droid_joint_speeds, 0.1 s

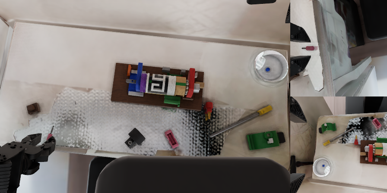R joints -153 -30 151 -119 -66 41 56, 382 -236 307, -15 -13 -98, 99 1 -15, 100. L joints 80 145 -29 -140 -93 64 -49, 157 319 37, 37 -2 -93, 14 99 4, 30. Camera 135 36 855, 21 2 -98, 9 -100 0

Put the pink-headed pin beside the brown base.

[0.00, 0.00, 0.00, 0.00, 0.00, 0.00, 0.00, 0.07, 0.00, 0.02, 0.02, 0.02, 0.10, -0.02, 0.09, 0.73]
